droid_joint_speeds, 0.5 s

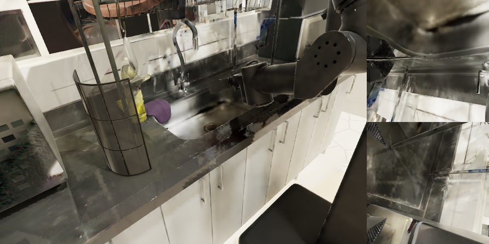R joints 34 -9 -60 -137 -4 39 75, 264 -452 278, 75 30 -60, 38 -93 1, 103. L joints 30 16 -4 -109 103 26 8, 343 83 95, 72 -58 -38, 41 -9 91, 4. Camera -272 788 462, 71 -47 -53, -60 -80 -10

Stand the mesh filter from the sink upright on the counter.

[0.00, 0.00, 0.00, 0.00, 0.00, 0.00, 0.00, 0.00, 0.11, 0.19, 0.02, -0.40, -0.02, 0.15, 0.17, 1.00]
